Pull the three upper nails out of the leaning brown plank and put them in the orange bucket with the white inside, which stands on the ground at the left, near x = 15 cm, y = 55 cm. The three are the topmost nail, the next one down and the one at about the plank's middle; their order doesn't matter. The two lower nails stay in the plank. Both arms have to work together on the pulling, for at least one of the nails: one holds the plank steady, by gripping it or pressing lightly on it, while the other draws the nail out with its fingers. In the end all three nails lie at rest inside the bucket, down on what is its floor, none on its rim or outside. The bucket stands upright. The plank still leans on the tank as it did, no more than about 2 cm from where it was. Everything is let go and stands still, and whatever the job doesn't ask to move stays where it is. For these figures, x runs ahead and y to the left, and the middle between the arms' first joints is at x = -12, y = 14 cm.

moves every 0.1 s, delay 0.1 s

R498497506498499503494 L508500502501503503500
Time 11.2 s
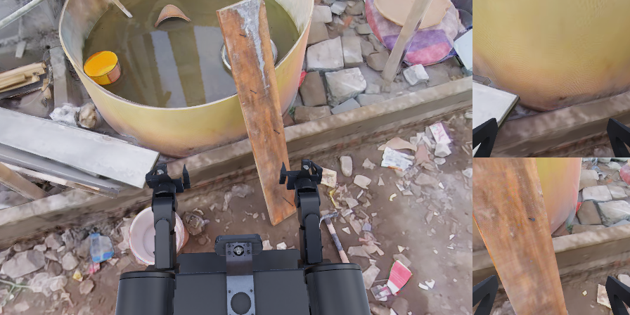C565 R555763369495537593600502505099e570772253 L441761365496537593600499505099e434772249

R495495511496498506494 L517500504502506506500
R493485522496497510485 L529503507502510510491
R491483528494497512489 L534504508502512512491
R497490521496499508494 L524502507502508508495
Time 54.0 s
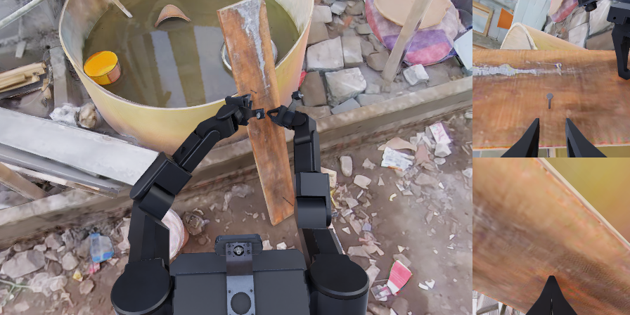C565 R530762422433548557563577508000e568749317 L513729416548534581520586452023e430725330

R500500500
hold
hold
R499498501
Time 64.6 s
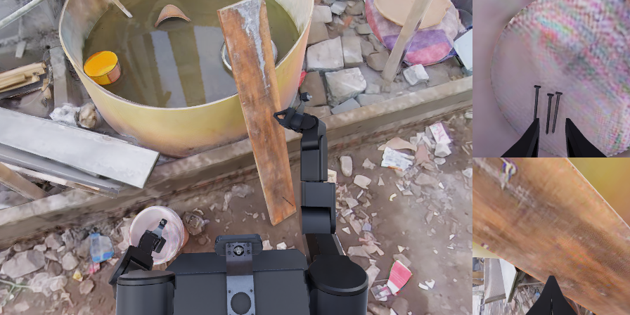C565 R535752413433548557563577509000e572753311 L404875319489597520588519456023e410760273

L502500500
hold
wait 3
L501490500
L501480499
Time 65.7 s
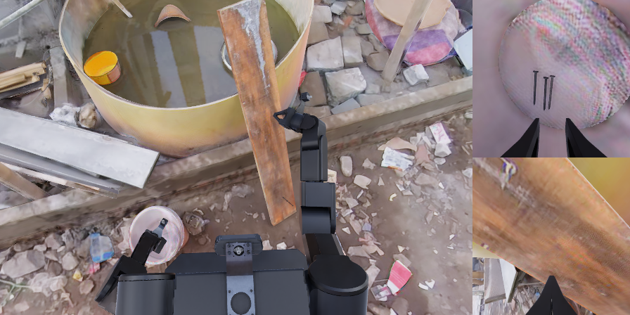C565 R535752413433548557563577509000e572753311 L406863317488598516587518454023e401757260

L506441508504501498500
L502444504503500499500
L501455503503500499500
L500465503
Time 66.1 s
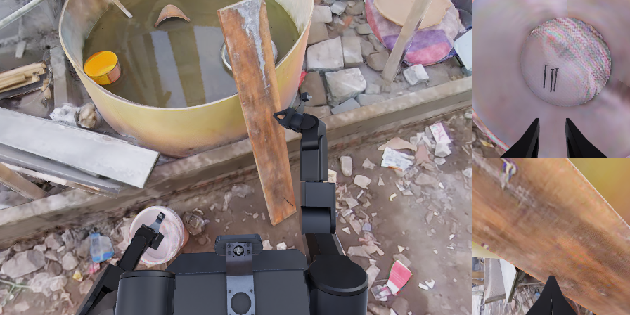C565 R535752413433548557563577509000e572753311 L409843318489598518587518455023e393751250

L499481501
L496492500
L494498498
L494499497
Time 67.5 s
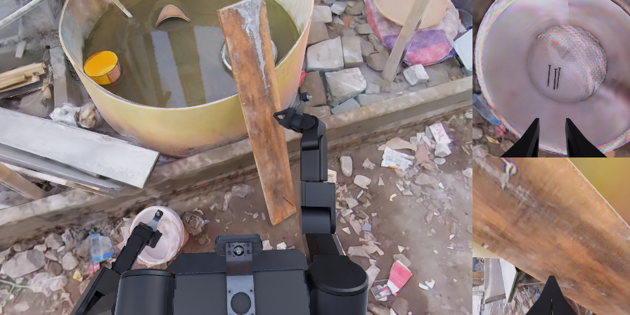C565 R535752413433548557563577509000e572753311 L409836319490597520587519455023e390748247

hold
hold
hold
hold
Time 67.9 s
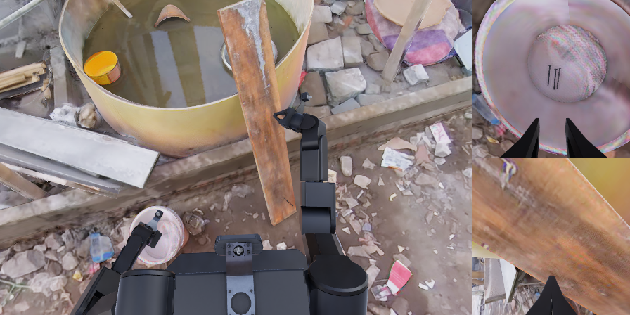C565 R535752413433548557563577509000e572753311 L409836319490597520587519455023e390748247

hold
hold
hold
hold
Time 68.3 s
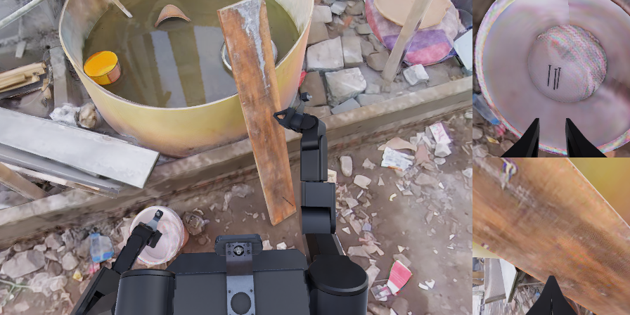C565 R535752413433548557563577509000e572753311 L409836319490597520587519455023e390748247

done
